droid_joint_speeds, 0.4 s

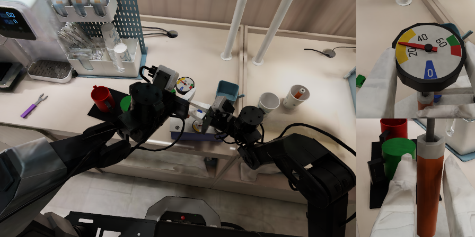R joints 32 129 -52 -77 32 -5, 402 36 206, 42 91 -2, 91 -42 2, 18. L joints -40 101 -64 -23 12 -6, 395 48 304, 84 -44 -32, -45 -89 6, 50. Camera 69 30 762, 45 4 -89, 10 -100 0

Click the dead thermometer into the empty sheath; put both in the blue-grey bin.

[0.00, 0.00, 0.00, 0.00, 0.00, 0.00, 1.00, -0.01, 0.03, 0.07, -0.10, 0.02, -0.03, 0.92]
